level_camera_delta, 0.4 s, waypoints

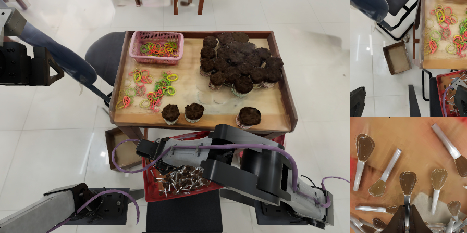R -27 704 78, -1 100 -2, 76 2 65, 3. L -296 280 217, 2 89 45, 100 -2 0, 90. Camera 578, 0 92 38, 100 0 0

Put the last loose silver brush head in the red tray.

R506510502501501498497 L500500500500500500500
